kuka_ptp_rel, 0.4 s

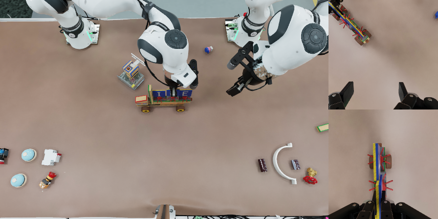R joints 39 40 19 -71 -13 111 -33, 457 58 203, 1 0 -100, 100 3 1, 9. L joints 20 -1 -39 -113 -15 108 120, 491 305 319, -14 -20 -97, -73 68 -4, 78. Camera 861 37 1038, -35 -2 -94, -1 100 -2

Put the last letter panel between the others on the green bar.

R: PTP_REL {A1 0.00, A2 -0.15, A3 0.00, A4 -0.16, A5 0.01, A6 -0.04, A7 0.00}
R: GRIP(0.0)
L: GRIP(77.2)
